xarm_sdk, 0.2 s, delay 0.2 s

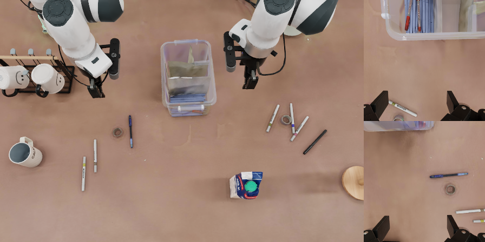R 416 -244 227, 1 0 -100, 100 4 1, 88. L 386 241 220, -1 -3 -100, -100 -3 1, 88. Camera 860 38 1059, -35 -1 -94, 1 100 -2
right.set_servo_cartesian([415.8, -244.1, 226.5, 179.6, -0.3, 92.4])
right.set_gripper_position(846)
left.set_servo_cartesian([386.4, 241.2, 220.4, 179.2, -2.0, -88.3])
left.set_gripper_position(844)

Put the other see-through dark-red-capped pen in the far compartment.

right.set_servo_cartesian([415.9, -244.2, 226.6, 179.5, -0.2, 92.4])
right.set_gripper_position(848)
left.set_servo_cartesian([390.6, 249.3, 224.7, 179.8, -0.5, -87.3])
left.set_gripper_position(848)
